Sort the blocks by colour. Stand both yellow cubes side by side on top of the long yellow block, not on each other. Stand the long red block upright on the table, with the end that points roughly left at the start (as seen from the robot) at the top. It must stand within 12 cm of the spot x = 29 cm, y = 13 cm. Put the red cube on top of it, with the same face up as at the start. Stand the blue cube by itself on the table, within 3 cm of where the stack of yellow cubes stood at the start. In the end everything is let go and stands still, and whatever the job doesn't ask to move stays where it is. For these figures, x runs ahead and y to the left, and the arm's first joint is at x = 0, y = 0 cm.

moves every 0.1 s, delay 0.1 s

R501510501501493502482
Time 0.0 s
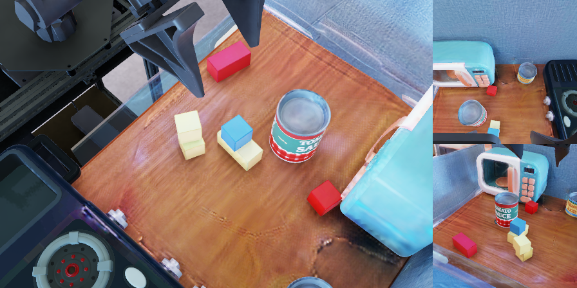C563 R502582311556567451432504427073

R502519502502485504482
R503529504504470509490
R504539506506457514509
R505546510507447519500
R504544515507442520500
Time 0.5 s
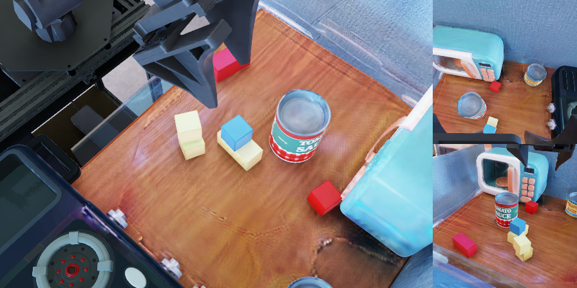C563 R503591310561576476463500407054

R502538519504439519500
R499535520502438518500
R496537519500439519500
R494538518499439519500
R493539518499448516500
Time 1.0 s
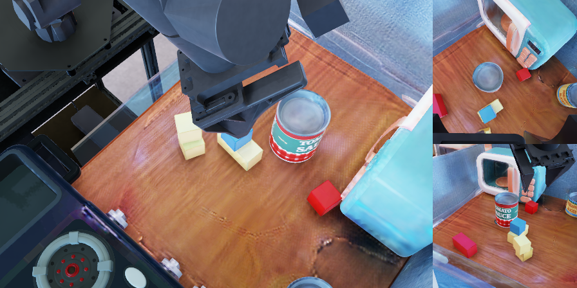C563 R504602311548587510525497403054

R493538517499458513500
R492527513500473509500
R492519508501484507500
R491515507502492506500
R491514506503495506500
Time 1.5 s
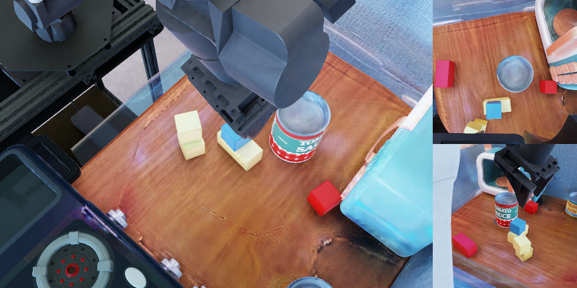C563 R504608313536591521557496418054

R491513506503497506500
R491513507504498506500
R492512506504499505500
R494509505503499504500
R497505503
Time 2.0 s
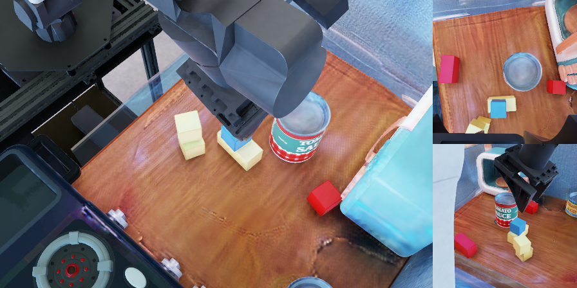C563 R501611314531592524559501419054

R500501501
hold
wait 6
R501514500
R502529501
R506539505
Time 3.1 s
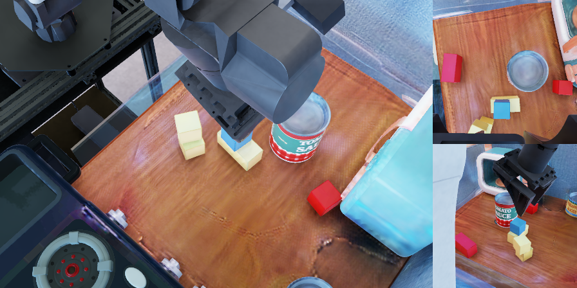C563 R500615316529592526559504420054

R513539506498499498500
R518531502497500496500
R518525499497501496500
R513515495497502496500
R510506494497503496500
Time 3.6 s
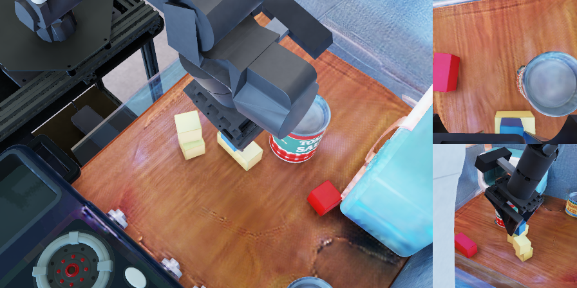C563 R502628320528592527561504421054

R507501495498502497500
R505500496499502498500
R503499497
R503499498
R502499498
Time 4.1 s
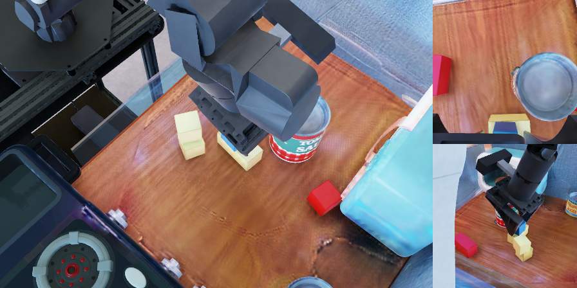C563 R504629319530592525561502420054

R502499499
hold
hold
hold
R501499499500500500460
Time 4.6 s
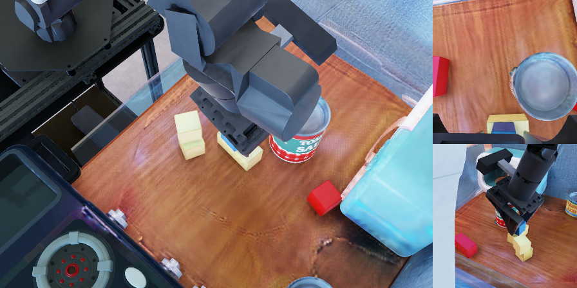C563 R504629319531592525560502420054

R501499499500500500460
R501499499500500500460
R501500499500500500475
R501499499500500500475
R501499499500500500475
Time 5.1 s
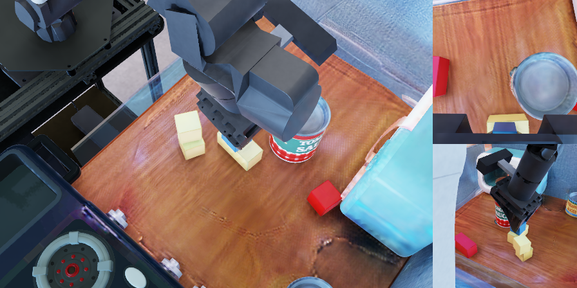C563 R504629319531592525560502420027

R498483499
R495467500
R479448498500505500490
R463437497500510500490
R440443496500515500490
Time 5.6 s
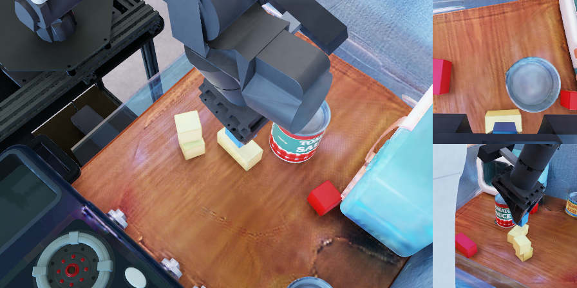C563 R503618316532592523557501418027

R428454496501517501490
R432489501502517502490
R441520507504515503490
R462545512504511503490
R481551508501509501490
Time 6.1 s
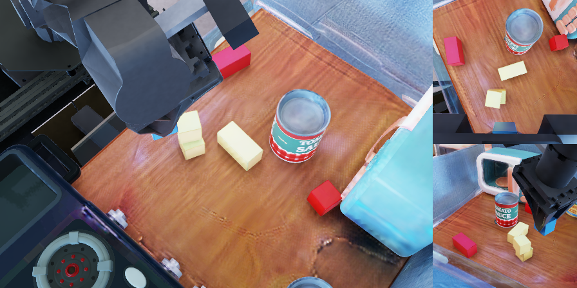C563 R478616316534592518533506406027

R498545500496506498490
R505538495493505496490
R508531492493503496490
R508527493493502496490
R507522494494501497490
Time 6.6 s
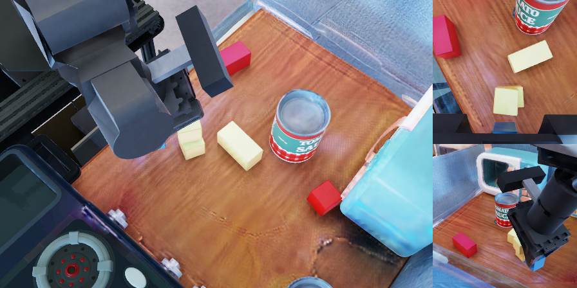C563 R477630317536592515529505404027

R505521497496500498490
R503515498
R502509499
R500505500
R499504502
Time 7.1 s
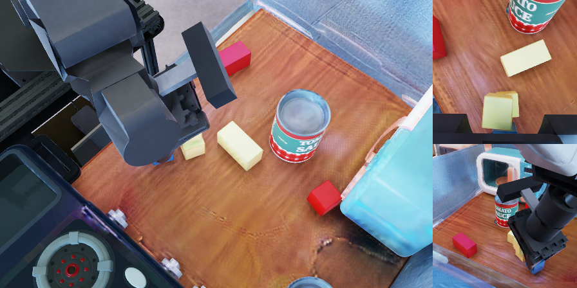C563 R479634316538591512529501404027

R497504503
R497504504
R497503504
R498502502
hold
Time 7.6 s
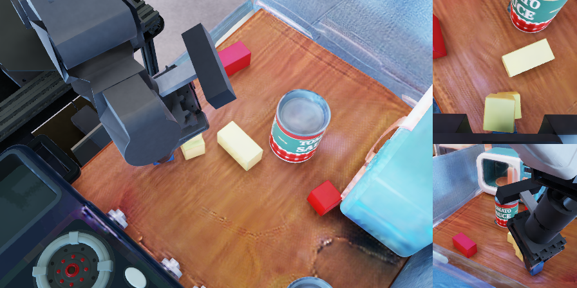C563 R479636317538592513529502404027

hold
hold
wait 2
R500499500500500500519
R500499500500500500519
R500498500500500500519
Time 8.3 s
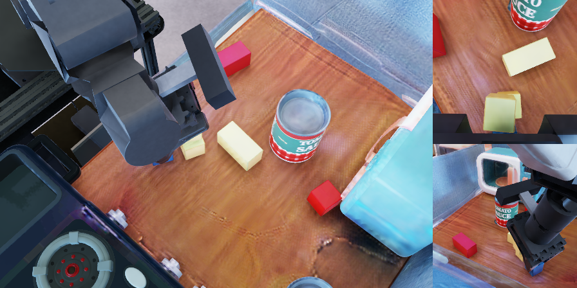C563 R479636317538592513529501404043

hold
hold
hold
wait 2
R497486500500500500510
R495473499500500500510
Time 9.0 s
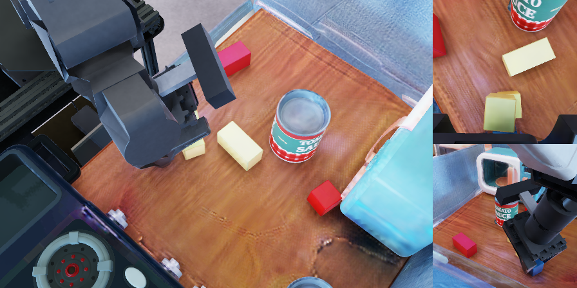C563 R478635317537592513529502404048

R500451500500503500507
R506436501499505499500
R512448507500505500500
R516469516503505501500
R509492517506504503500
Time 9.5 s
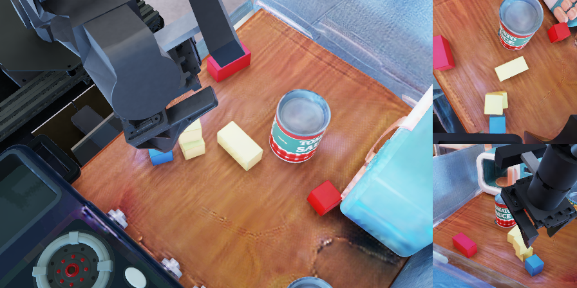C563 R483615316542591507526495404056

R501503512506504504500
R498502503504504503500
R498502499502503502500
R499502498
R500502498
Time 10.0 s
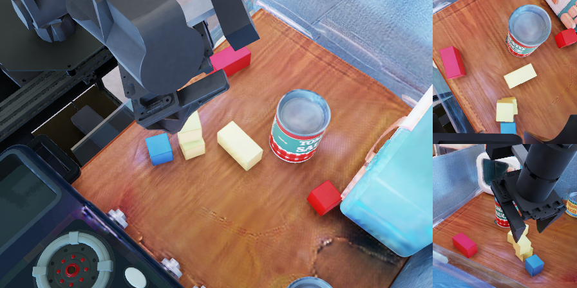C563 R484615320539592510524500403056

R501502497
R501501498
R501501498
hold
hold
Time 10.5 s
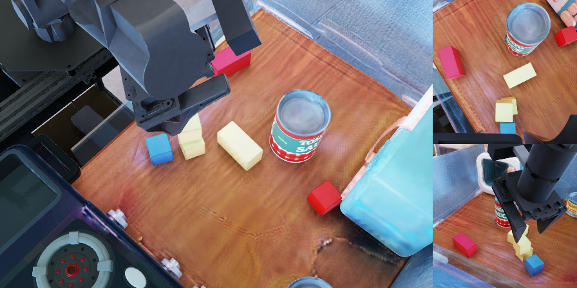C563 R484616319538592510522501403056

hold
R505510499
R511520499
R514529501
R515535504
R512532505
R511526503
R508516500498501498500
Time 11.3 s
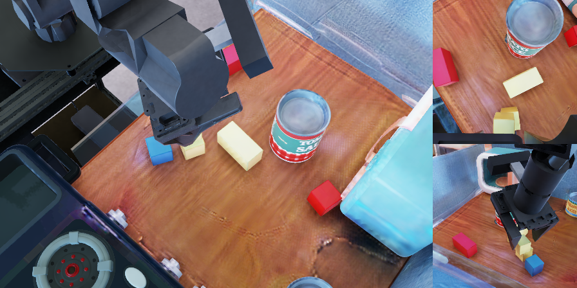C563 R488626321537592511522503403056

R506510500
R504506501
R502506502
R500506504
R500506504
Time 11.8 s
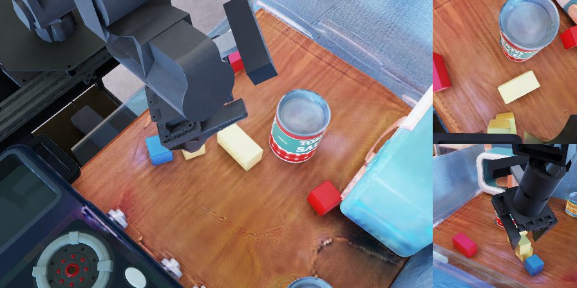C563 R489627320539592509521501402056

R499505504
R500503503
hold
hold
hold
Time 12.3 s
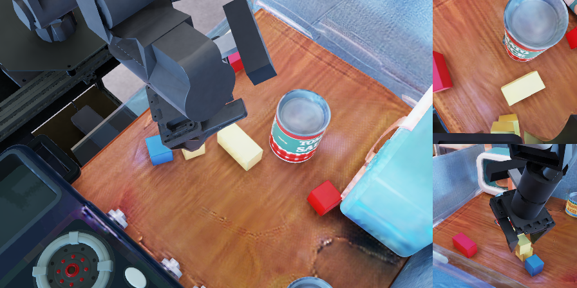C563 R489628321539592510522501402056

hold
R499500500500500500460
R499500500500500500460
R499500500500500500460
R500500499499500500475
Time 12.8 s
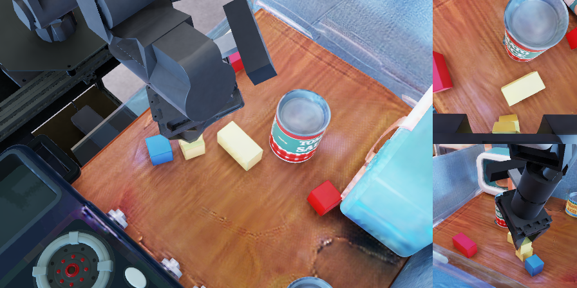C563 R489628321539592510522501402026

R500500499499500500476
R500500500499500500476
R502488499
R504475498
R515467493499489500490
R527461487499479499490
R535472484500468500490
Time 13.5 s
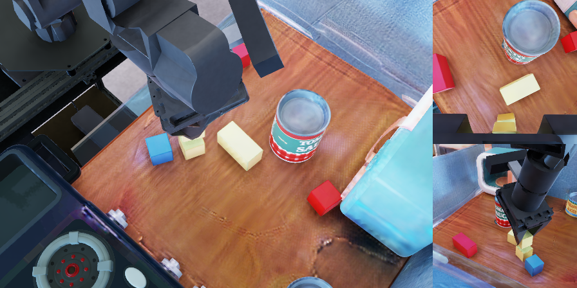C563 R493621318538592509527498404026

R535489489502462502490
R527505497504465503490
R520512501505471502490
R510507505504481500490
R506500505503488499490
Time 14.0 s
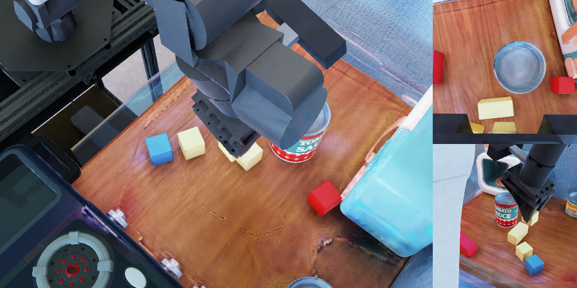C563 R503622312529593523559501419026

R505495504502493498490
R506494504502495497490
R506494503502497497490
R506494503502497497490
R506495502502498498490
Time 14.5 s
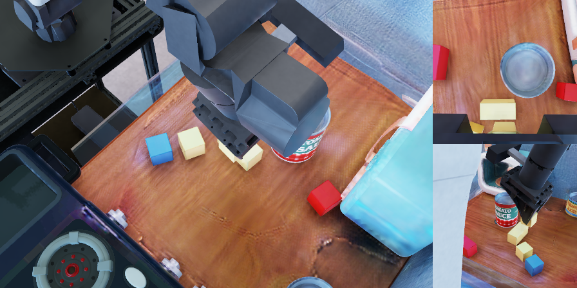C563 R503622312529593525563501422026

R504497502
R502500502
R499502502
R499502500
hold
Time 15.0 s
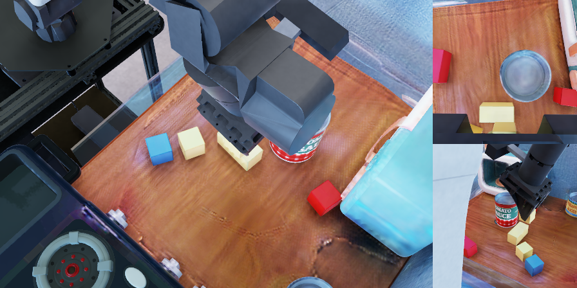C563 R505621313529592527564502423026

hold
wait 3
R503506501
R507513503
R509518503
R509521504
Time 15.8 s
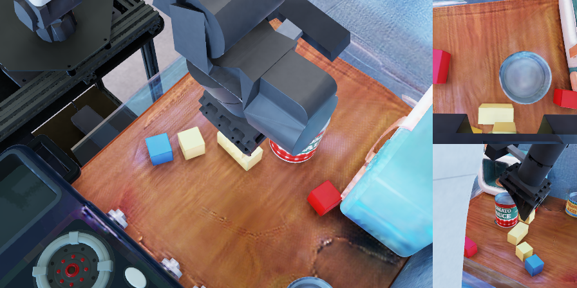C563 R506622313530592527565501424026

R506520504
R505516502
R503511501
R501508501
R499507501
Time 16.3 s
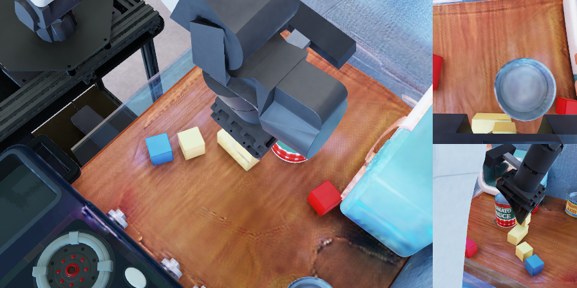C563 R509626314530592527565501424026

R498507502
R497506502
R497506502
R497505502
R499503501
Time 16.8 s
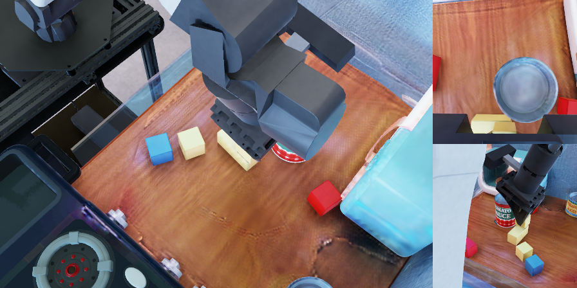C563 R508628315529592527564502423026

hold
hold
hold
hold
R499500500499499500520
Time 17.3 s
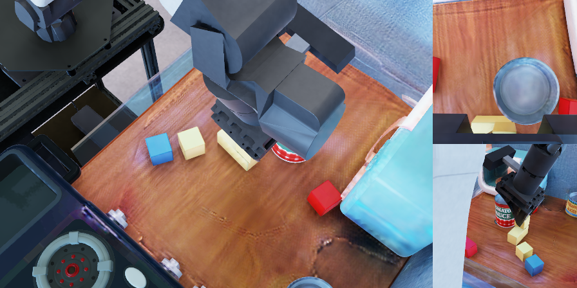C563 R508628315530592527564502423026

R499500500499499500520
R499499499499499500519
R500498499
R500498499
R500498499
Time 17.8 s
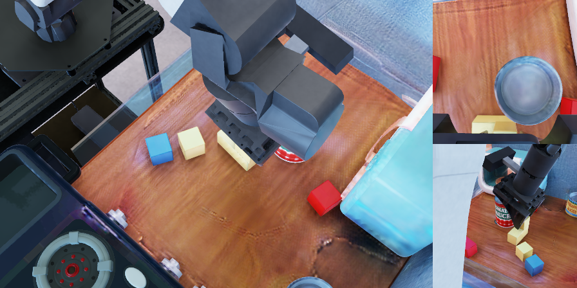C563 R508629315529592527564502423044

R501498499
R501498499
R497485497500500499511
R494472495500500500511
R486451494501505498507
R479435491501510497500
R460442498502517496500
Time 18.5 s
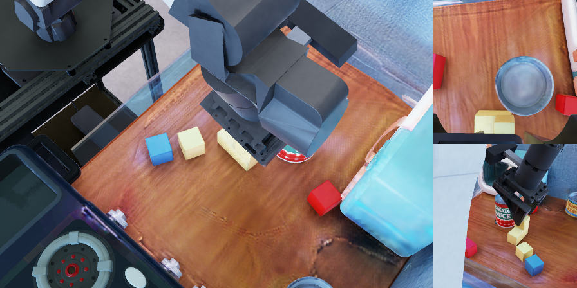C563 R506620312530592525562501422056

R446455508504520495500
R442492519507522496500
R445523524509523496500
R466541518508517497500
R487542506505513495500
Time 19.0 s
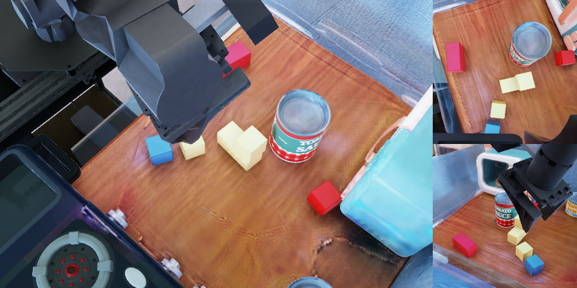C563 R483617318537590521540504408056

R505522494499507493500
R512507490497505492500
R511497491498504493500
R508496495499503495500
R505497498501503496500
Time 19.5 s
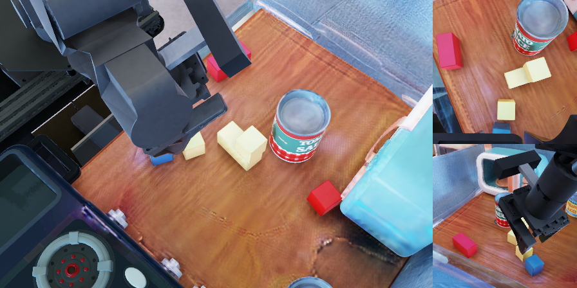C563 R484624317541589517536501407056

R504497500501503497500
R503497500501502497500
R502498501
R501498501
hold
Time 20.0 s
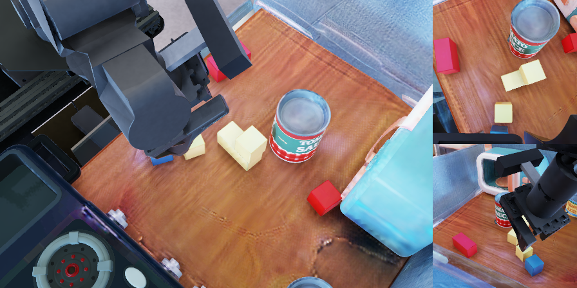C563 R485623317544588517534501406056

hold
hold
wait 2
R503511502
R508522504
R511530505
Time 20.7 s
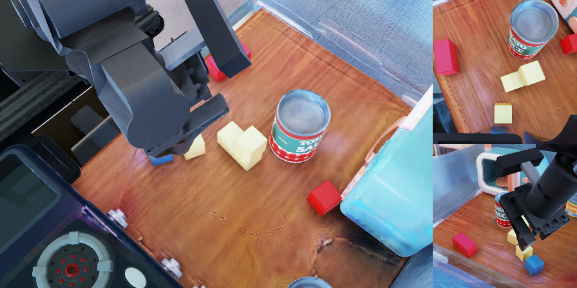C563 R485626318545588517534502406056

R515532503
R515528499
R513525497
R509516496
R506511496
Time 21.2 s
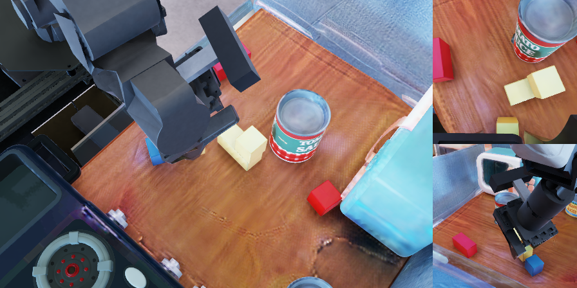C563 R489634319545587518534501406056

R503507496
R501507498
R500507500
R500508500501500503500
R499506500
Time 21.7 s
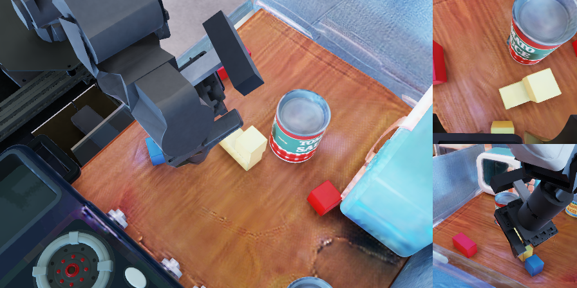C563 R490635319546587517534501406056

R499504499
hold
hold
hold
hold
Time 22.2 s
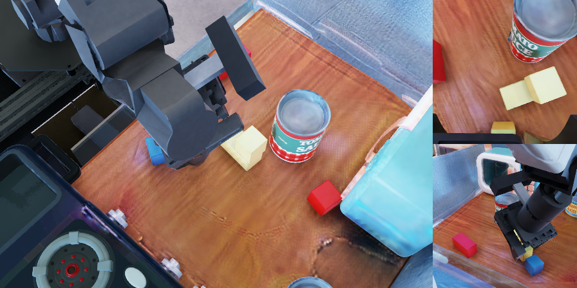C563 R489636319544588517534501406056

hold
R501499500500500500460
R501499500500500500460
R501499500500500500460
R500499500500500500475
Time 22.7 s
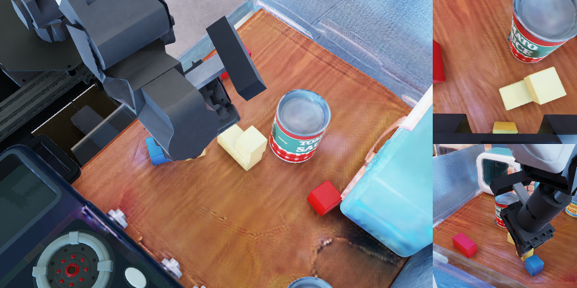C563 R490636319544588517534501406027

R500499500500500500475
R500499500500500500475
R501483501500502500490
R503466502500504500490
R506458502500523499490
R508456502499541498490
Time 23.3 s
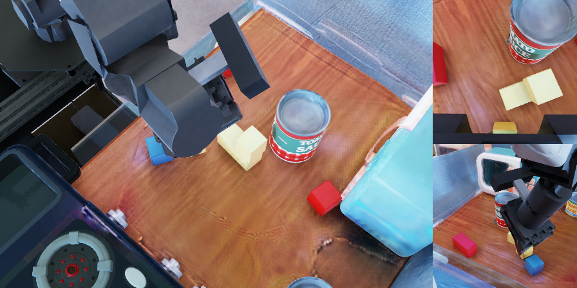C563 R491630318544588515529502404027

R509464505501556498490
R512473504502564498490
R515484504503569498490
R516490504503572498490
R516499501502564497490
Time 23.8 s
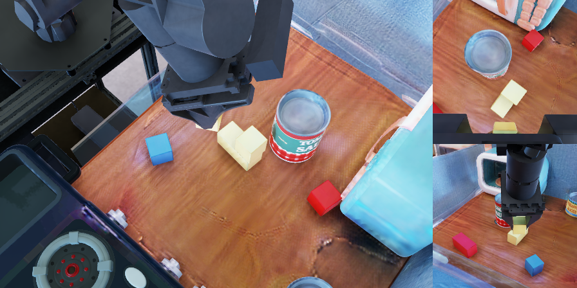C563 R499620323543589483463500407027

R515504498500557496490
R510504493499540496490
R505502492499525497490
R502498492498514497490
R502496494498507497490
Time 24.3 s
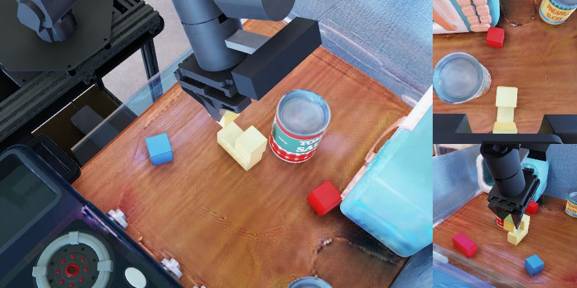C563 R502622323531589466425501433027

R502496495499504498490
R502497496499502498490
R502497497
R503497498
R502497498
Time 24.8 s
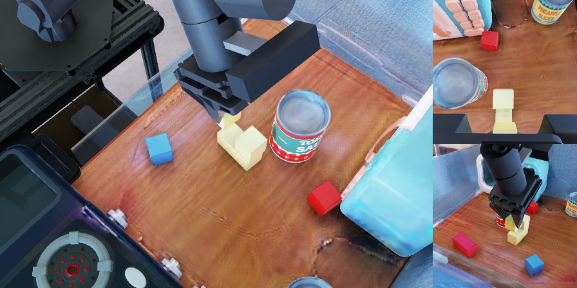C563 R503621323531588465424501435027

R501498499
R501498499
R501498499
hold
hold
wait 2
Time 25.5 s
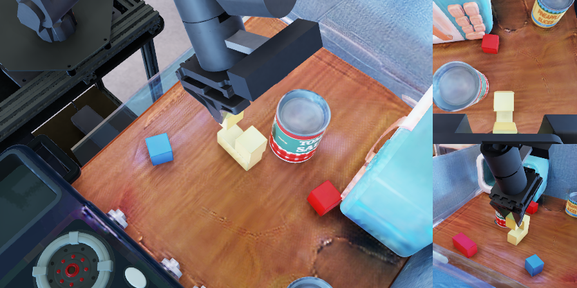C563 R503621322532588464424502435027

hold
R501507498
R502514496
R503519494
R503524496
R500525499502499502490
R499523501502499503490
R498517502502499502490
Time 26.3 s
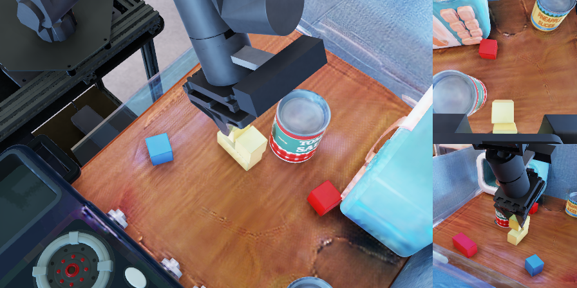C563 R506625319533587463423502436027

R498514503
R496512504
R495512504502499503490
R494512505502499503490
R494512505502498503490
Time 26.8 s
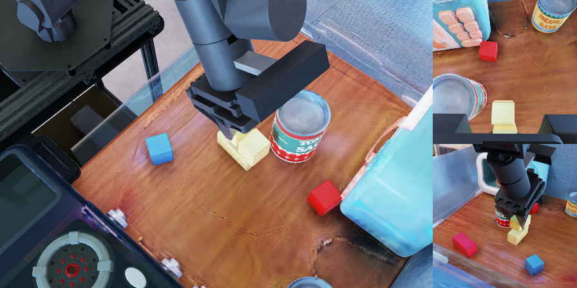C563 R507625319534586462423502436027

R494511505502499503490
R496507503
R499503502
hold
hold
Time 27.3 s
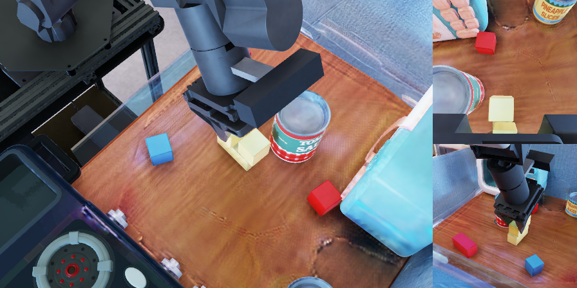C563 R505628320531588464423501436027

hold
R500499500500499500519
R500499500500499500519
R500499500500500500519
hold
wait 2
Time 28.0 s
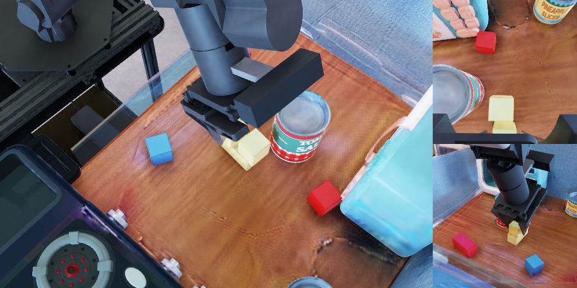C563 R505628320531588464424501436045

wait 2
R499486502500500500510
R498472503500500500510
R491454503501490500507
R486438501500480499500
R474440500500468500500
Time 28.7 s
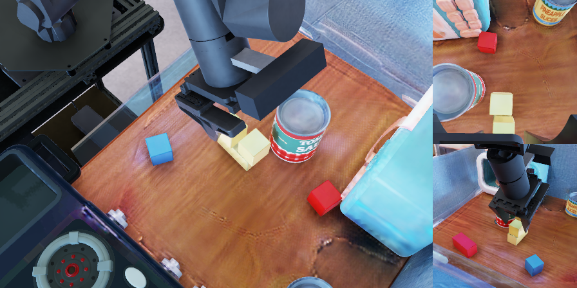C563 R504619319533588466427501431056

R463451500501460503500
R453473502502454507500
R449486503503450509500
R450500504503447508500
R453506504502445506500
